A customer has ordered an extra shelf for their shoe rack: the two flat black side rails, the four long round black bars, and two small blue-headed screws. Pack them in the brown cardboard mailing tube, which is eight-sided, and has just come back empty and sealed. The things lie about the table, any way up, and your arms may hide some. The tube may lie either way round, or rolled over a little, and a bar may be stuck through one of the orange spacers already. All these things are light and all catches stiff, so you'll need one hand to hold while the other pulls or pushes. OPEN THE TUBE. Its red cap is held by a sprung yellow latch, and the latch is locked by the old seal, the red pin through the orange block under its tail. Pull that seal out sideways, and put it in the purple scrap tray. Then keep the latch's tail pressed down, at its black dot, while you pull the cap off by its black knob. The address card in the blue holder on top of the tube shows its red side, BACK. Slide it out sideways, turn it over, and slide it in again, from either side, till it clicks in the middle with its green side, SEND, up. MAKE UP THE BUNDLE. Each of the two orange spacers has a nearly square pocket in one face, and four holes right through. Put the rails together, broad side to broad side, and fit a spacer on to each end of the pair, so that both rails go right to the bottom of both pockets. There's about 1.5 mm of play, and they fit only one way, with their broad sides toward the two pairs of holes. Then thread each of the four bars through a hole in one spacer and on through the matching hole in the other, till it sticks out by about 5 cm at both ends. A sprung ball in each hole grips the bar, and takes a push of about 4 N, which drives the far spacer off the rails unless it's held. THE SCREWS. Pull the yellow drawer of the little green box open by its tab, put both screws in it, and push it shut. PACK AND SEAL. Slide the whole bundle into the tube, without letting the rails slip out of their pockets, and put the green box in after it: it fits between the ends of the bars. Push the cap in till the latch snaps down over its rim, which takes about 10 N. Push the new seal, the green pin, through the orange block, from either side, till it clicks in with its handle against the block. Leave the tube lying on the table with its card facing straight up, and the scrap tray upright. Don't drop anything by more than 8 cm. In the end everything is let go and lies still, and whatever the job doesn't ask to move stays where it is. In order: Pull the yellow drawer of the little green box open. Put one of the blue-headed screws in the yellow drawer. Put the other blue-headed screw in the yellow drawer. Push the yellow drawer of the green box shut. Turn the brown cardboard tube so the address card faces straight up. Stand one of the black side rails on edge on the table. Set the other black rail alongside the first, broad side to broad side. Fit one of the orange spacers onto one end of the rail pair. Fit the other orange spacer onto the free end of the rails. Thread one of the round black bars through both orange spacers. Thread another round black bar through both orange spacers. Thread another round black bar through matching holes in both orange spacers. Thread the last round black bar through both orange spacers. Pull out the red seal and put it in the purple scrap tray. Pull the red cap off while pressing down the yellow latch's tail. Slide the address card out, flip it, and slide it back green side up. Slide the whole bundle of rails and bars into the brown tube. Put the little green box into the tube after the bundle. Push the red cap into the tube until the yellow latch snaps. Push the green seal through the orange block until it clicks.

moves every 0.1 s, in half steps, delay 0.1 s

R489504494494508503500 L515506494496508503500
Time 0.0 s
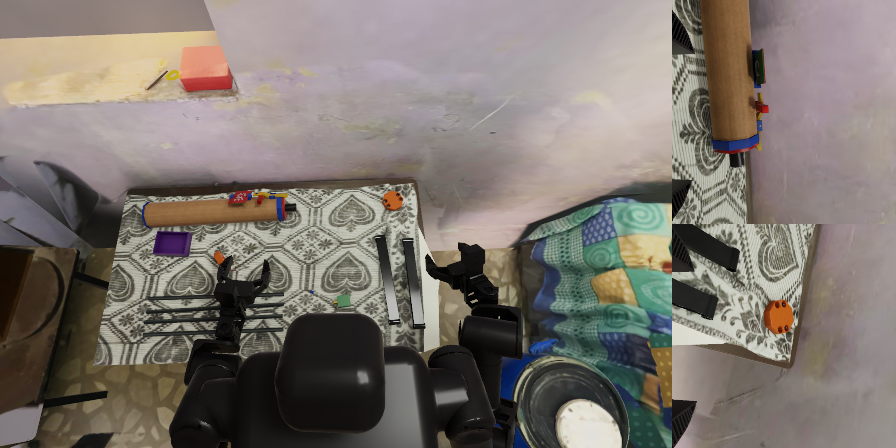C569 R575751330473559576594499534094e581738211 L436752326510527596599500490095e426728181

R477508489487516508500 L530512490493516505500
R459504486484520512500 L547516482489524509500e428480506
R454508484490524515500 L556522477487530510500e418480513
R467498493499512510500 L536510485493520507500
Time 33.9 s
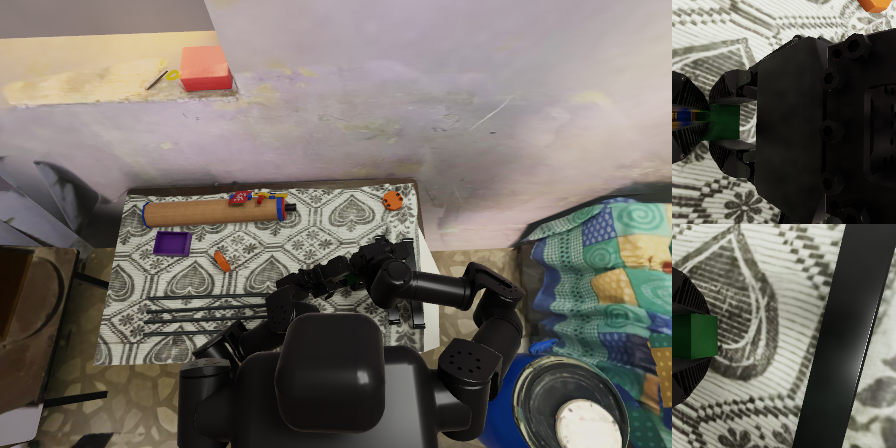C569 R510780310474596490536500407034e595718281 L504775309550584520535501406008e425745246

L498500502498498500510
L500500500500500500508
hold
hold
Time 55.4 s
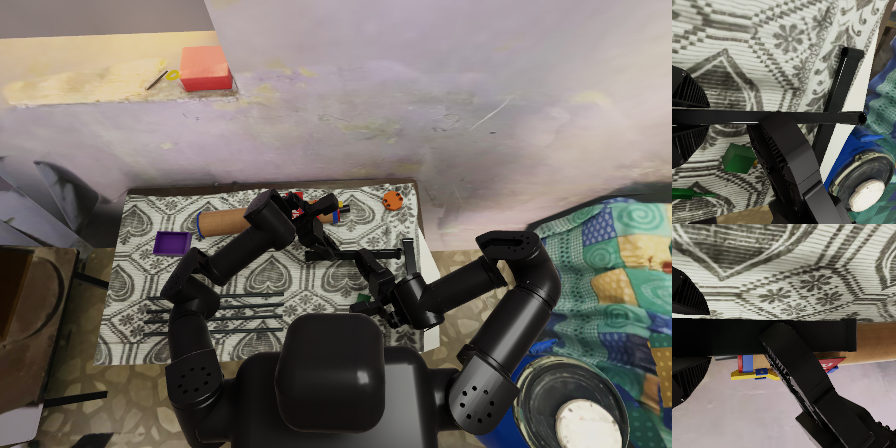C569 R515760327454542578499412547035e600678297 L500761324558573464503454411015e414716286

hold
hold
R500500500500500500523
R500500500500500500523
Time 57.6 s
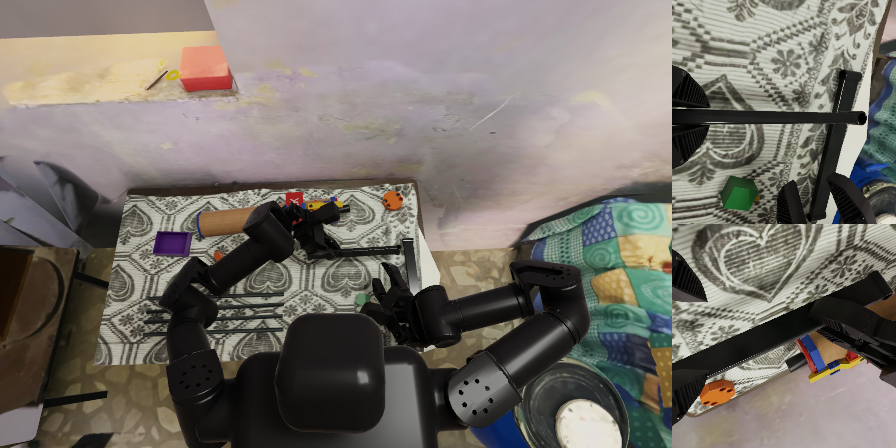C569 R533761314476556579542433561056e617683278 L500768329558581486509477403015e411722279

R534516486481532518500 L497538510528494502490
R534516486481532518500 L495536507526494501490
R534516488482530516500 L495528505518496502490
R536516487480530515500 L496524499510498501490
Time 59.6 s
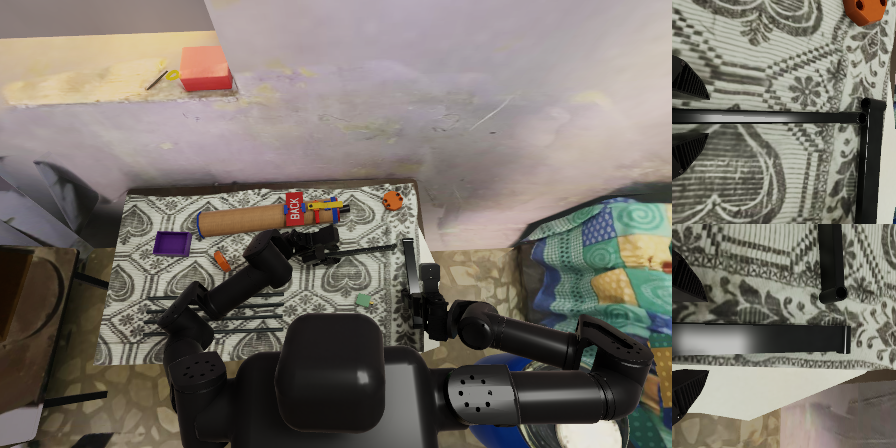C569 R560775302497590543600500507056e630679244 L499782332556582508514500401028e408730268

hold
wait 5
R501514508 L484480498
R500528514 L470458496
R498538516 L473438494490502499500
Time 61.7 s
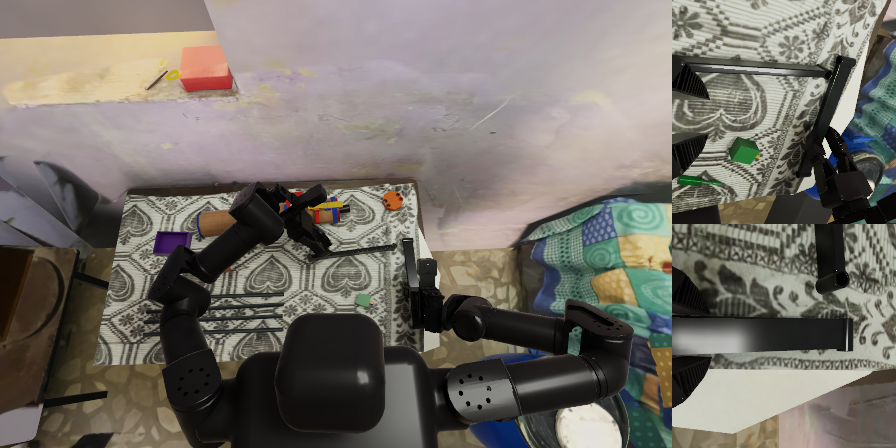C569 R560783307498590544600500506034e628681253 L493752327560573466506453412028e409712286

R499504494 L502498498
R499504494
R499504496
R499504496
R499504494
R499504494
R499504496
R499476496
R499448494
R491434505503492496490
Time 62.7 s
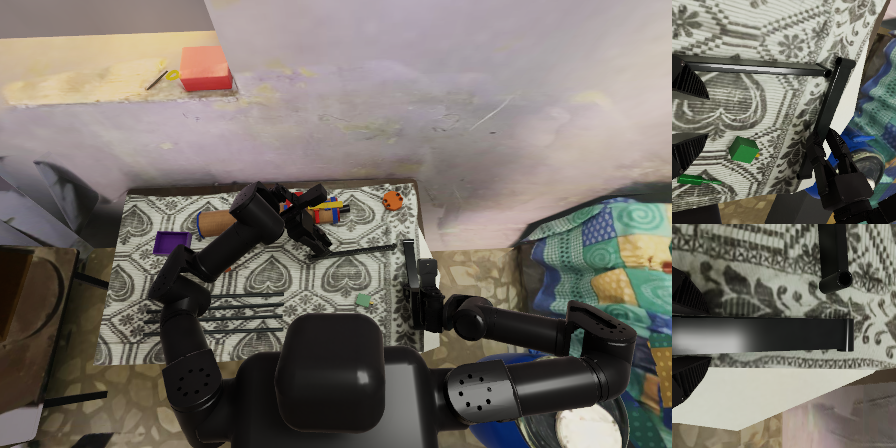C569 R561779306498591542600500506035e629680252 L493752327560572466506453412028e409712287

R483434510505486493490
R472456514508476487490
R466478516509470481490
R464488513507466479490
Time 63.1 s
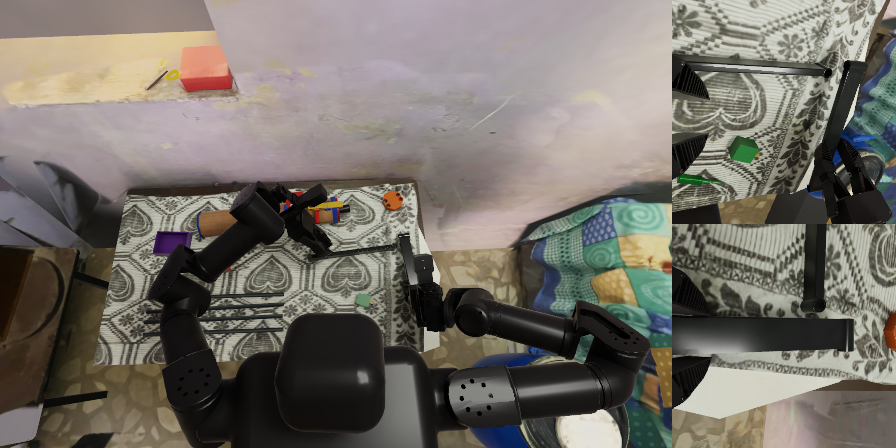C569 R557770308501589546597489520035e628678254 L493752327560572465506453412028e409712287

R462488513507466481490
R464490515509468481490
R466490516509468479490
R466492514511468479490
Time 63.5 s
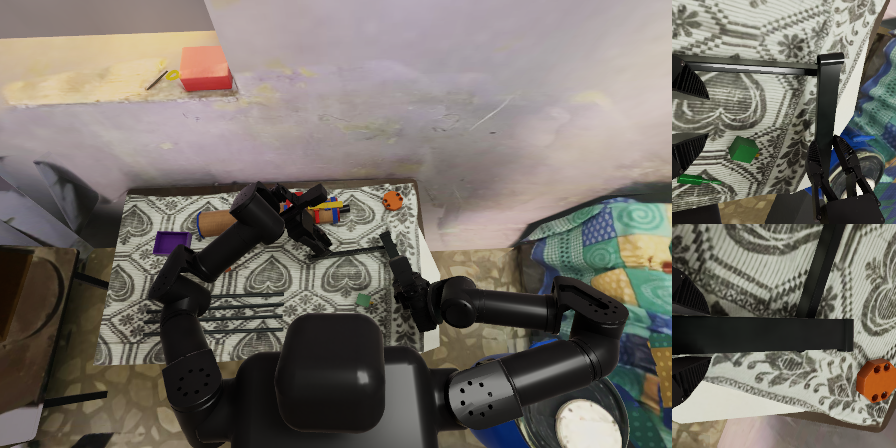C569 R550768311503586550587473541035e624679267 L493752327560572465506453412028e409712287

R464490513513466482490e473514547
R464492509512466483490e474516541
R464494509512468483490
R464494509512468483490
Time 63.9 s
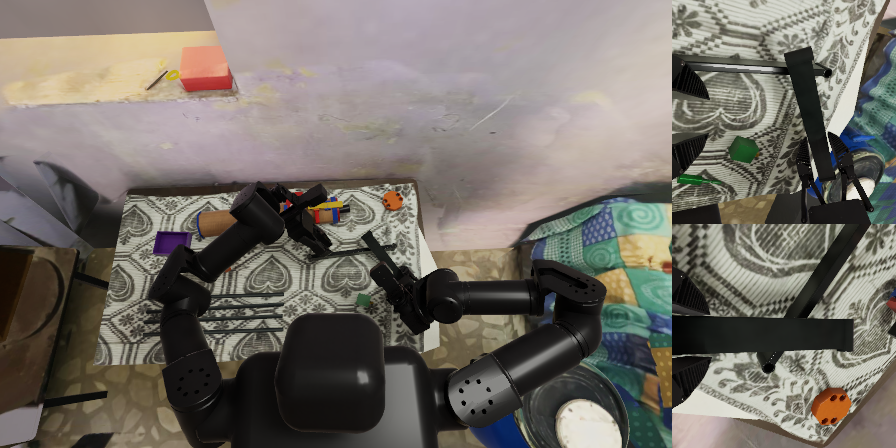C569 R543766313501581559571458557035e618681277 L493752327560572465506453412028e409712287

R464494511512468483490
R466494512516468484490
R466494512518468486490
R467496508516468488490
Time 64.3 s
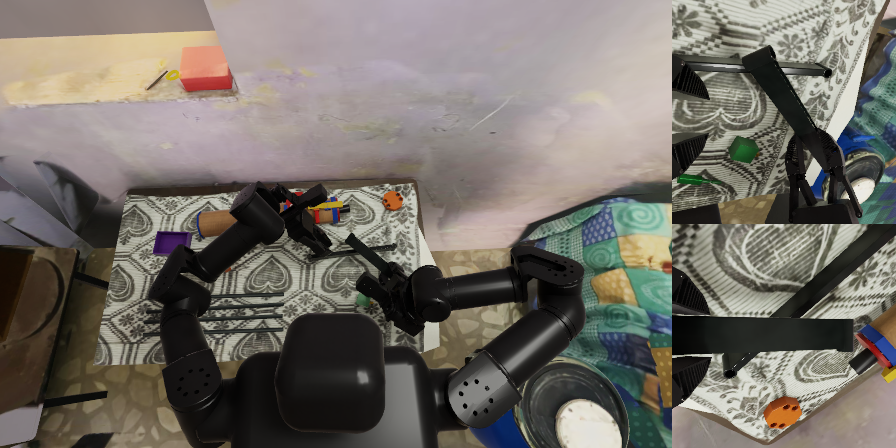C569 R537764316495574567551444565035e612681285 L493752327560572465506453412028e409712287

R467494508518468488490
R465494507518468488490e481514518
R465496505518466488490e484514514
R461496505517466492490
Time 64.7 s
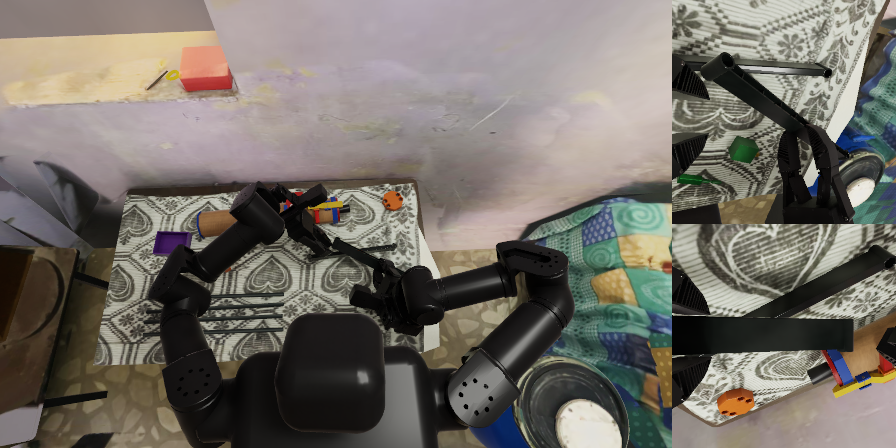C569 R531763320486565574532432566035e608682289 L493752327560572465506453412028e409712287

R463498503517468492490
R465496505519468494490
R465496505519466496490
R467498504519468494490
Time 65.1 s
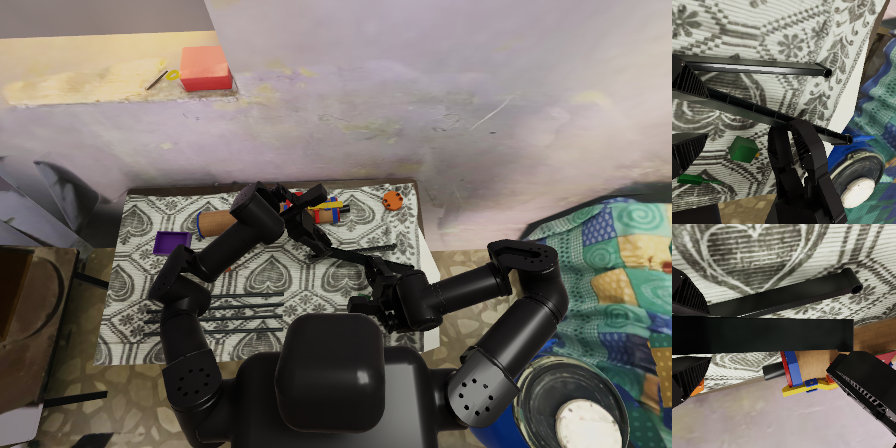C569 R522761323468553578512420559035e606682292 L493752327560572465506453412028e409712287

R469498504519470494490
R473500504517472496490e495490505
R479500505514478498490e497490506
R486502502508484497490
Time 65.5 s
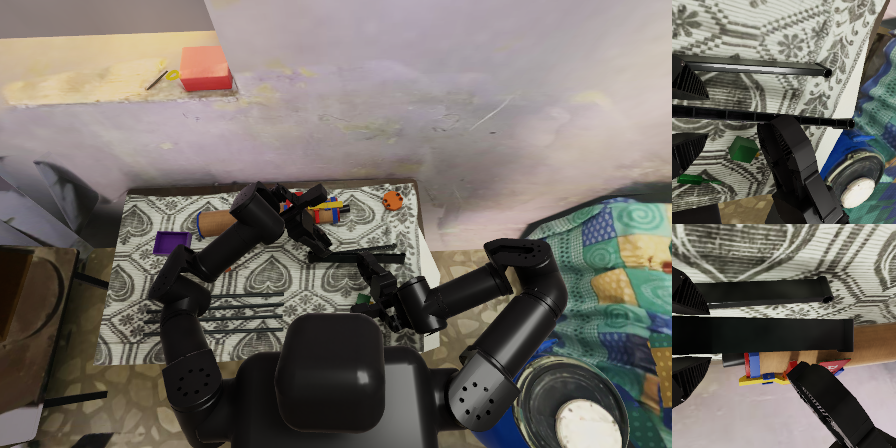C569 R517760324455544578501413550035e604680293 L493752327560572465506453412028e409712287

R488502500504488499490
R494502499502494500490
R498504498
R497502496
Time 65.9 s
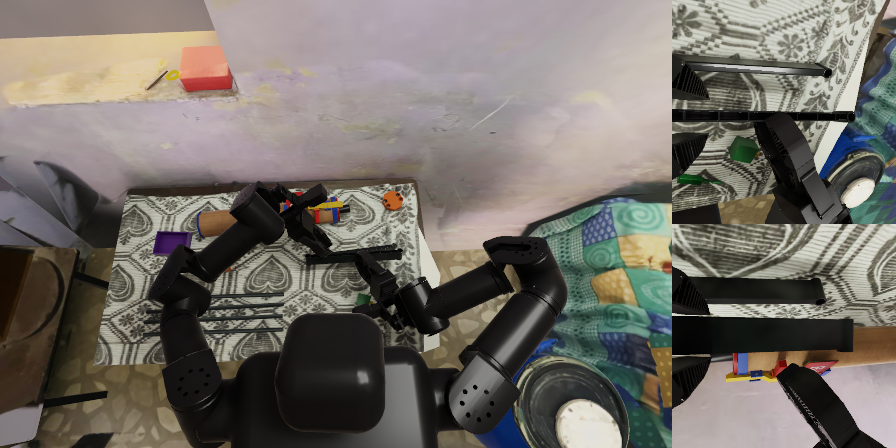C569 R515760325451542576497412547035e604679294 L493752327560572465506453412028e409713286

R497500496
R497502496
R497502496
R497502496
R497500496
R497500496
R498500498
hold
L511514491502500500500
L520528485506500501500
L527538479
L529538482
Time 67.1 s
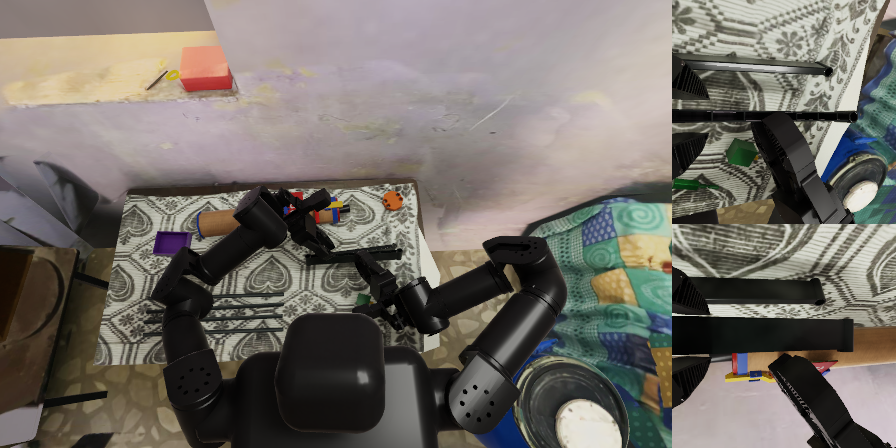C569 R515760325451542576497412547035e604679294 L497756324559573467506455411028e410715285

L524530485
L518524488
L507514495500500502472
L500508498500500502472
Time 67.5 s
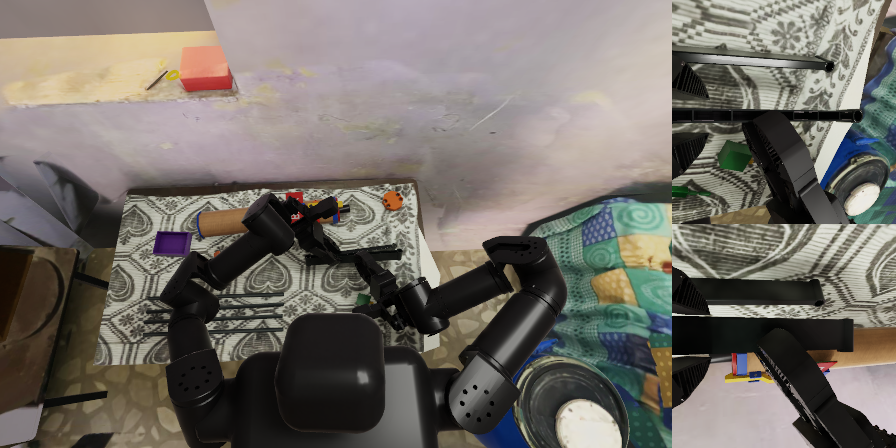C569 R515760325450542576497412547035e603679294 L501760322559573467505455411020e413718284

L498504502500498500481
L500502500500498500486
L500502500500500500486
L500502500502500500486
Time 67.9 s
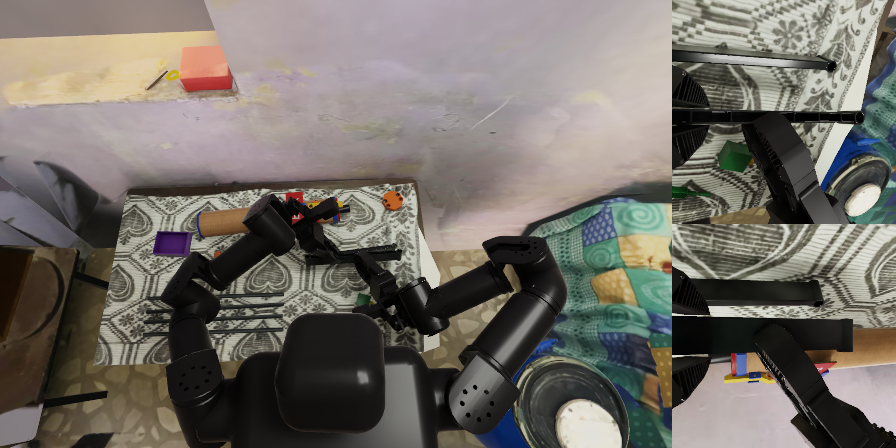C569 R515760324450542576497412547035e603679294 L501761322559574467506455411015e413719284

hold
hold
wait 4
R500500500500500500523
R500500500500500500523
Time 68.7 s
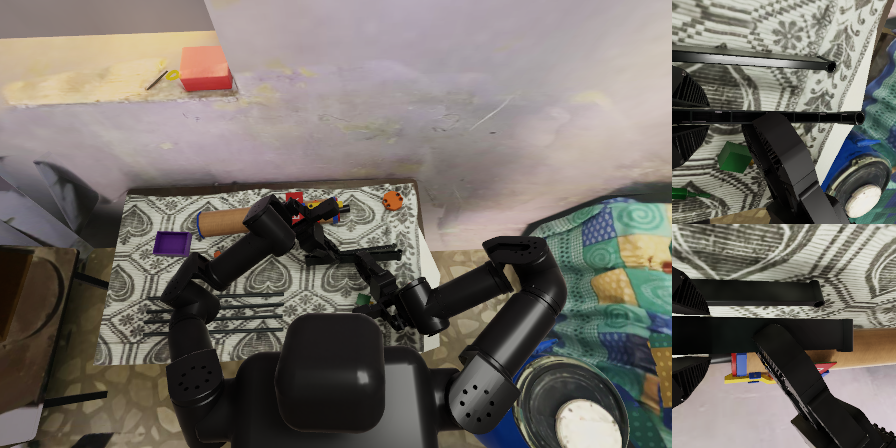C569 R515760324450542576497412547036e603679294 L501761322559574468506456410015e413719284

R500500500500500500519
R500500500500500500508
hold
hold
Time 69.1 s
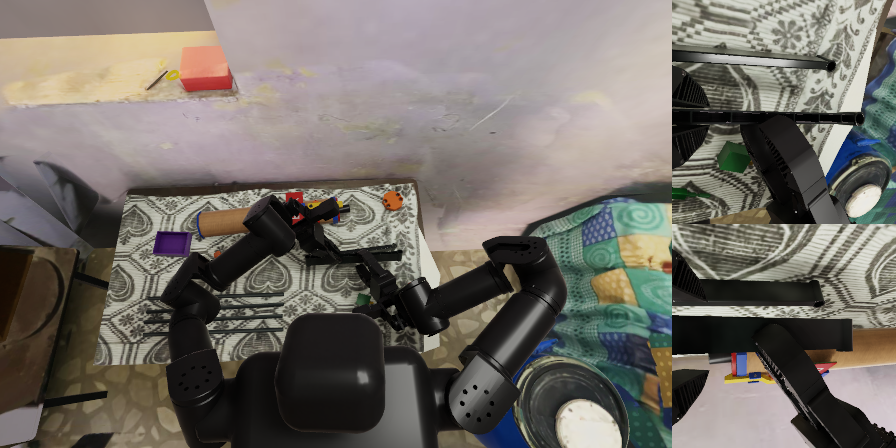C569 R515760324450542576497412547056e604679294 L501761322559574468506456410015e413719284

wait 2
R513490480
R525478461
R534480456488500500520
R535484464478498501520
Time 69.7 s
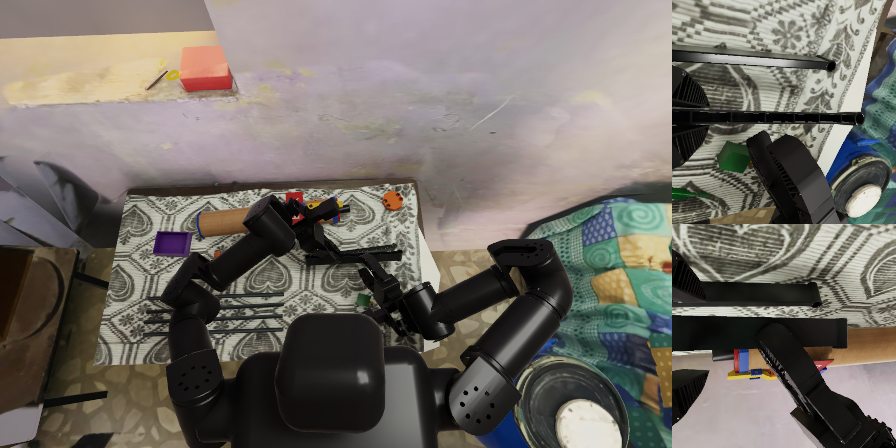C569 R519757318450545574497414550060e608674289 L501761322559574468506456410015e413719283

R531488482471496502516 L500512500510498501490
R529494492467494502507 L500524498520496503490
R528492502467494502500 L501534490530496502490
R530494504466496501500 L504540488536496503490
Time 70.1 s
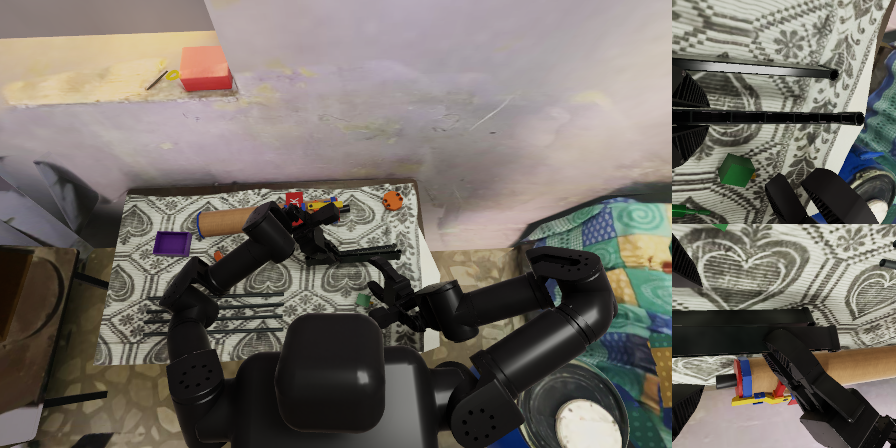C569 R523756314445560558495428570077e617661278 L500765323558579480510469405015e411723279

R527496512465498503500e536472430 L504542484536498503490
R524500517467498504500e530492442 L506540485534498501490
R519504525467496504500 L504534486524498501490
R516510530467496502500 L504528484516498500490
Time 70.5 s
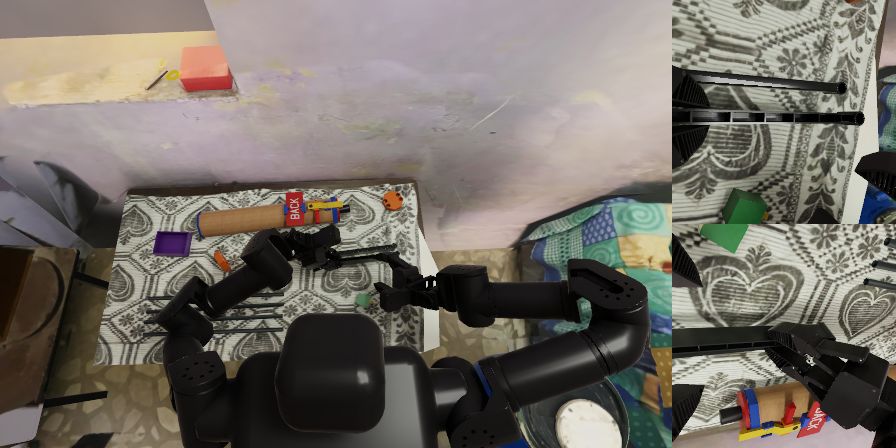C569 R527757315441572537493450586077e621656269 L501774322557582501513493401015e407729269

R513514538467496502500e503524506 L505528493514500500490
R509520538465494503500e497534520 L503532490508500501490
R505522539467498504500 L501532494
R503526537469496502500 L501530496
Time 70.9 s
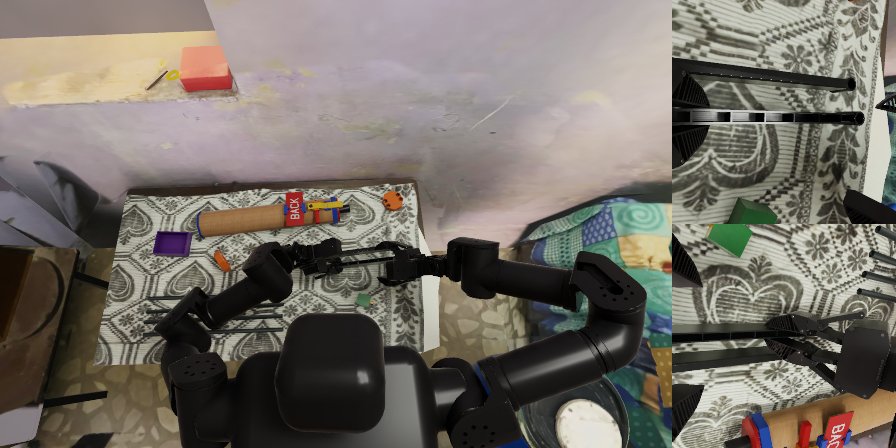C569 R528760322439577516491473596077e620658273 L501779321557582508513500401015e406731264

R498530530473496502500 L498518498500500500514
R498536530476498501500e467522552 L500506498500500500514
R491542523476496501500 L500502498500500500513
R485546524478496501500 L500500500500500500506
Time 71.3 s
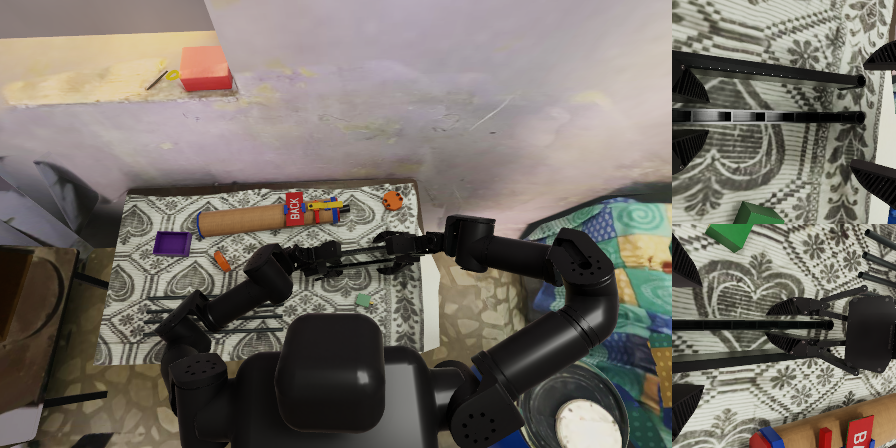C569 R527766327437578499488491599077e613660284 L501781321557582508514500401026e406732263

R489540519484498500500
R492530513490498501500
R497516506494500501500
R500508502
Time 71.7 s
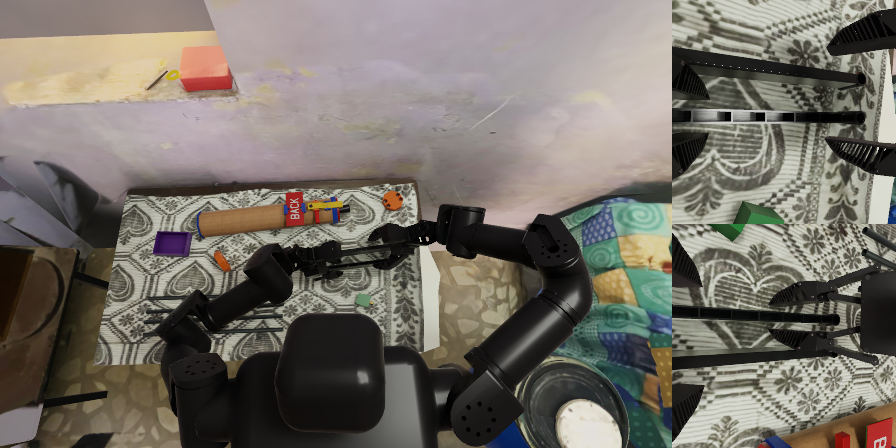C569 R525771330437577492486499599077e607664290 L501781321557582508514500401028e406732263

hold
R498502498
R499502496
R501502496
R500502498
hold
R500502498
R500502498
R500502498
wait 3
R503502506507492495512 L488482498
R506502513513486492512 L474462497
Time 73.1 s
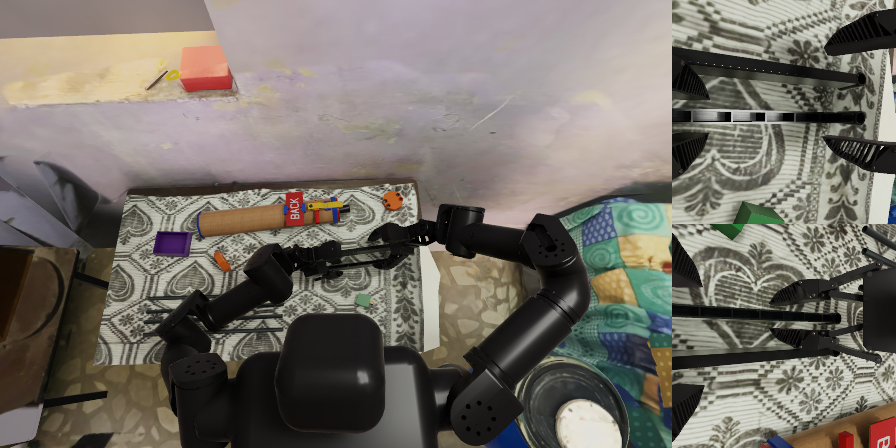C569 R525772330437577492485499599077e607665291 L501781321557582508514500401028e406732263

R511500524521482491509 L472454498
R514498532526478489500 L476458499
R516500532526476487500 L485470504501500496540
R514498532526476487500 L492480511501500496540
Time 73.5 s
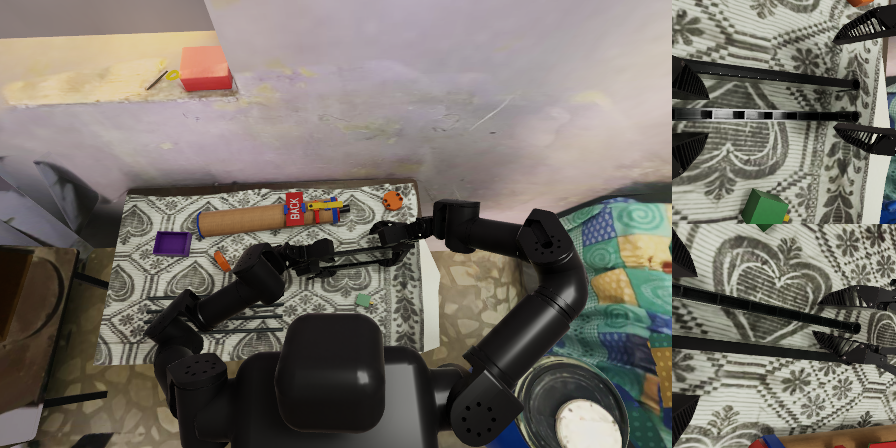C569 R528772335445584495468484593089e604662293 L495773321557582508514500401036e402729263

R514498532526476487500 L502492514501502494540
R514498532526476487500 L508500517501502494524
R516500532526476487500e496494501 L508502519501500494512
R516500532526476487500e498496502 L512500518499500492505
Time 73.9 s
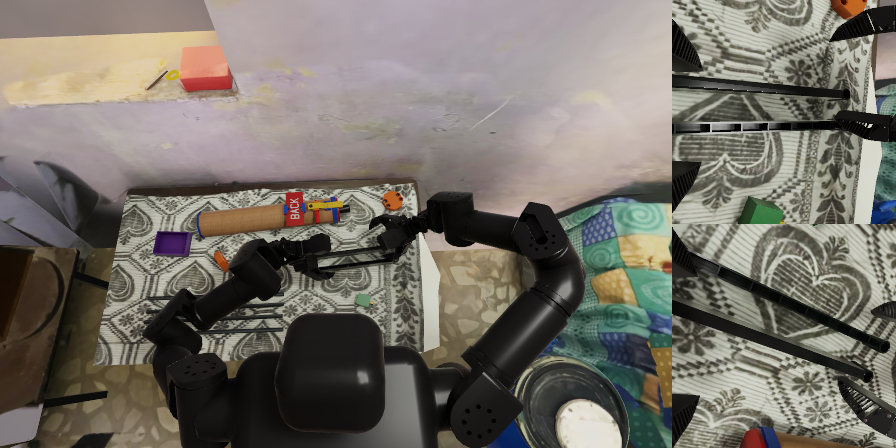C569 R530773340453588501452473583089e602660295 L496772324560580508513501401075e401729263

R512498532526478487500 L514506516499500492500
R512498532526478487500 L517512512
R512498530528476488500 L525524505
R516500528526476487500 L532532504
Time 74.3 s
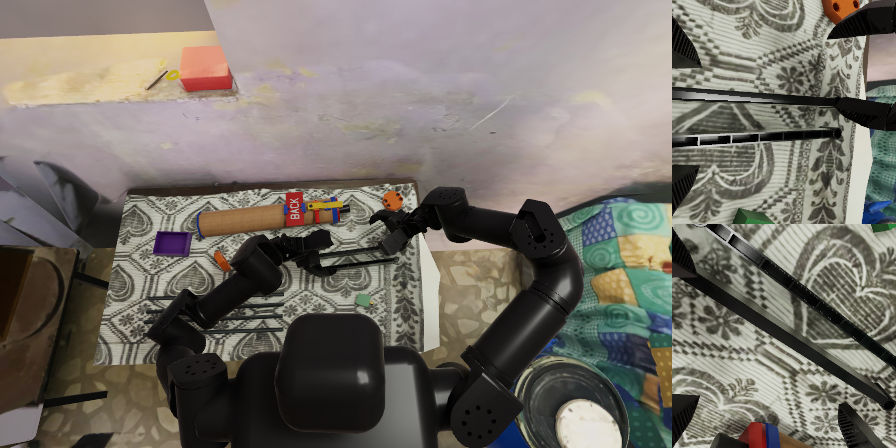C569 R533773348461591513434463565089e600658296 L499774327563577508513500401078e404731263

R514500528524476487500 L534536503
R514498530526476487500 L534538503
R516498532526476487500e498496500 L528530500
R514500528526476487500e500498500 L520524499
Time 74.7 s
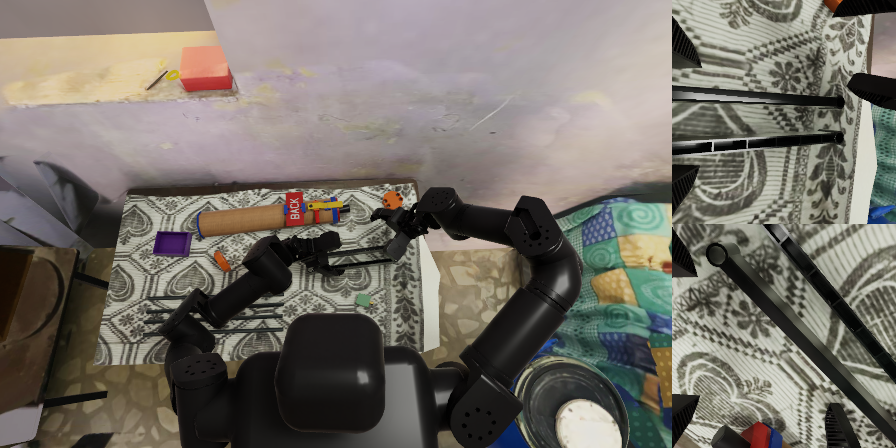C569 R536773354467592523419460544089e598656296 L505781328563577508513500401078e409733264

R510498530526476489500 L512514500500500498460
R513500526526476487500 L506506499500500498460
R514498530526476487500 L502502498500500500460
R513500526524476487500 L502498500500500500460
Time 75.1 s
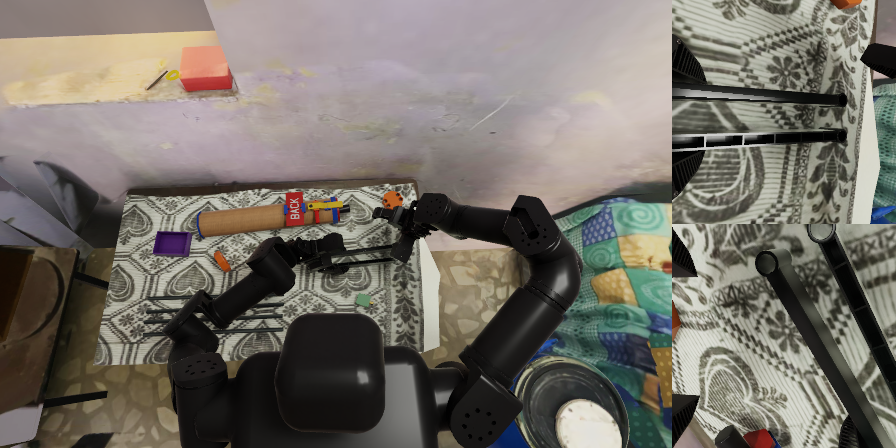C569 R539773360470589534410461521089e597655297 L507783328563577508513500401041e410734264

R514500528526476487500 L502498500500500500469
R513500526526476487500 L502498498500500500480
R515500526524476487500 L502500498500500500482
R513500526524476487500 L502500500500500500482
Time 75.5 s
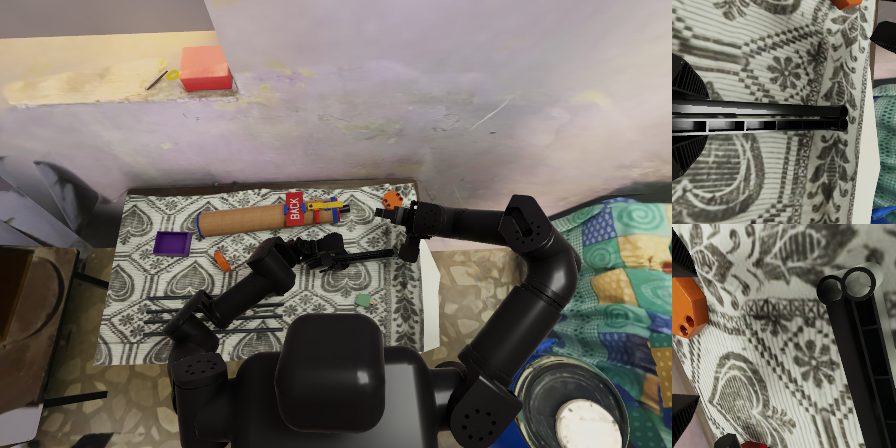C569 R541773365471585544405467500089e596655298 L506783328563577508513500401029e410734264

R514498528526476487500e506510499 L502500500500500498482
R515500526526476487500e510516497
R517504524524478489500
R519504527524478487500
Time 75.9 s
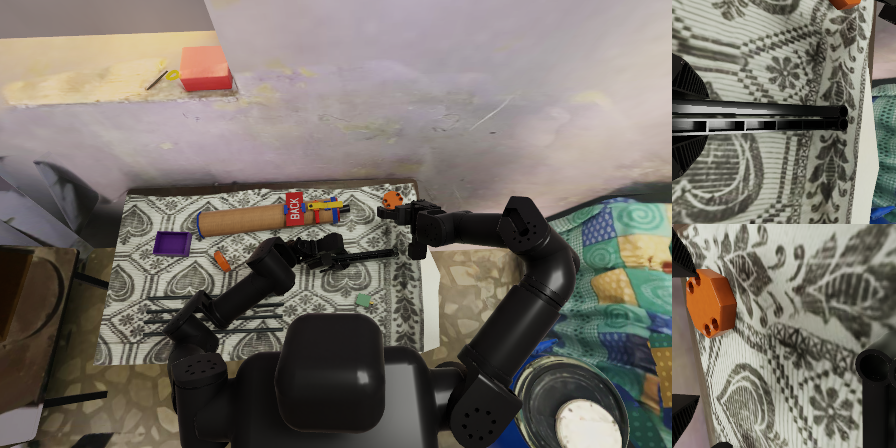C569 R543772372469578555405478477089e596656298 L507783328564577508513500401029e410734263

R519504527524476487500
R515504524524476487500
R515506520520482489500e515526496
R514506516515484492500e519528492
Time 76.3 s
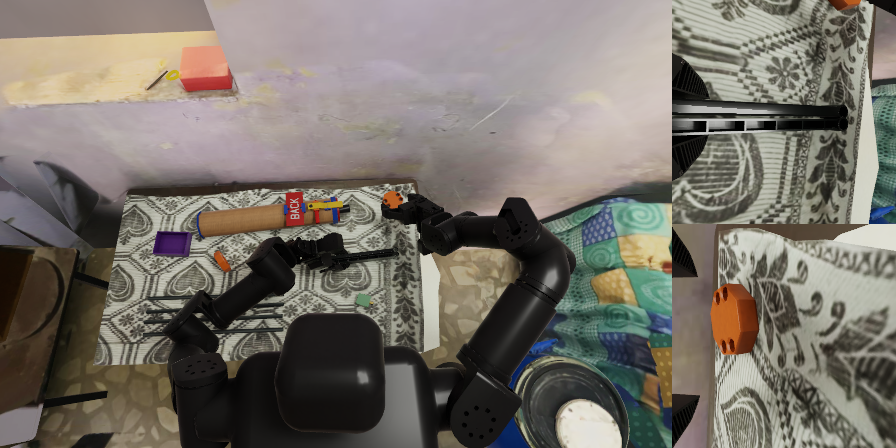C569 R546772378465570563410495456089e595659299 L507783328564577509513500401029e410734263

R512502516511490495500
R507498511508492497500
R501500504504496499500
R502504498
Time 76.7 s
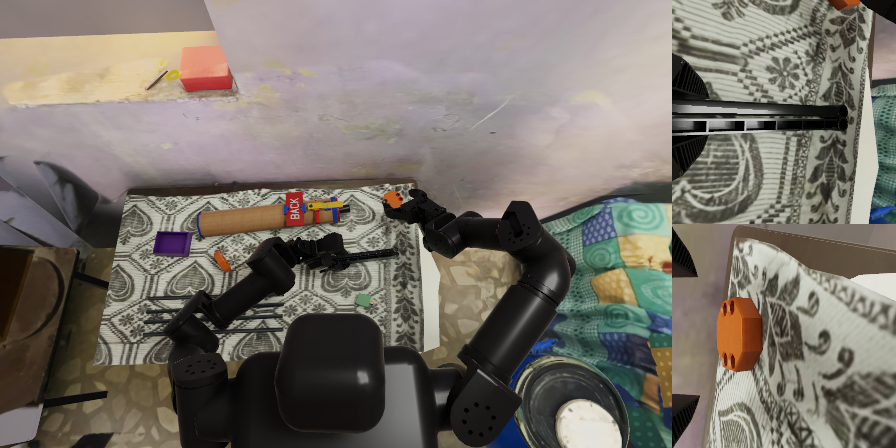C569 R547772380463567565413500451089e597662298 L507783328564577509513500401029e410734263

Re507506495
hold
hold
hold
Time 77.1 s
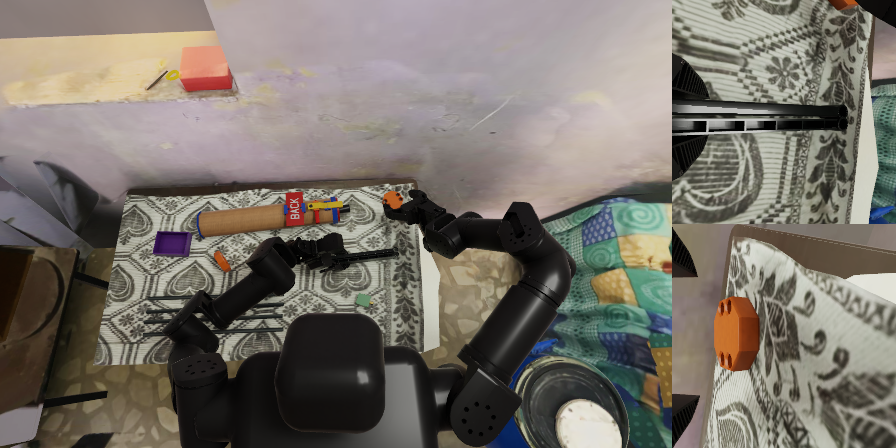C569 R547772380463567565413500451089e598663298 L507783328564577509513500401029e410734263

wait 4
R497512506 L498476500
R494524511 L496452499
R490530513 L461452503502504500490
R488528515 L427468502504506501490
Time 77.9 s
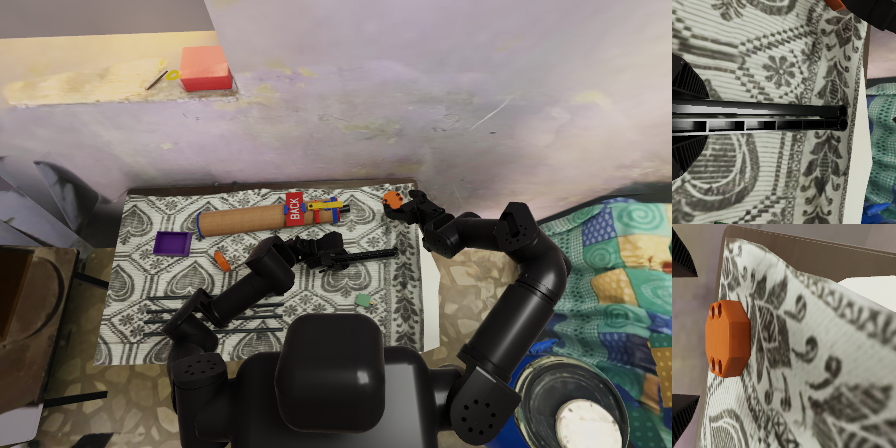C569 R547776382464567565413500451089e596666299 L505777326564576507512499401029e406732263

R488526511 L397488502502504502490
R489524509 L392494495500506500490
R491522505 L383498496502506500490
R493518505e498522502 L383500496502506500490
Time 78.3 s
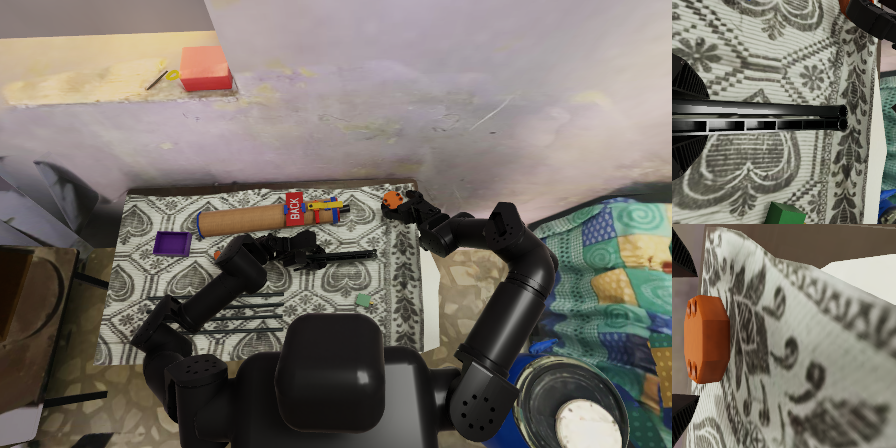C569 R546781383464567565413500451089e594670301 L486775326564577505508500400029e395726258

R494508503500500500464 L387502497
R498502502500500500464 L391500497500504500490
R498498500500500500469 L409500498
R498500500500500500485 L423502500500502502490
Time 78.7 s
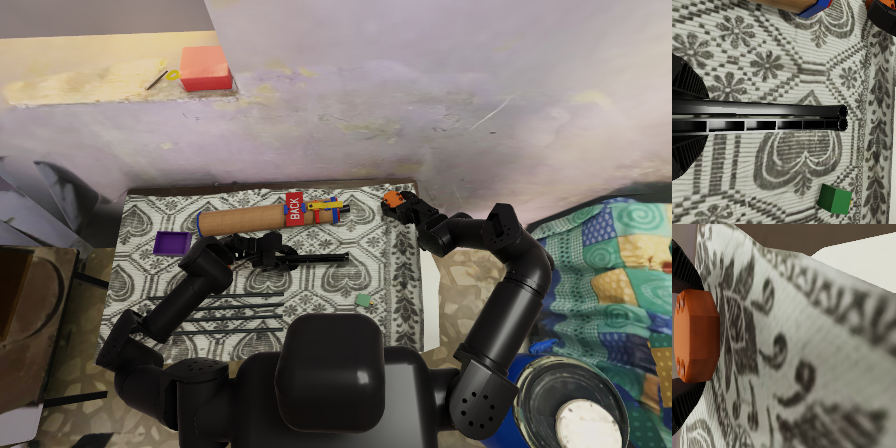C569 R545783384464567565413500451068e593672301 L462776325565576502504500400029e382717249

R498500500500500502485 L448500497
R498498500500500502485 L462500499502502502490
L484498500
L494498501
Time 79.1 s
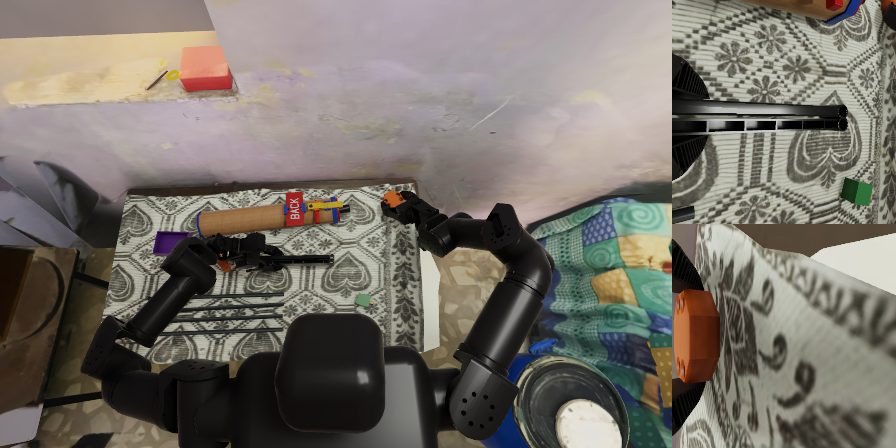C569 R545783384464567565413500451069e594672301 L454776324564577502502500400029e379713246

hold
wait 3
R498478498
R496456497
R491452493491510505490
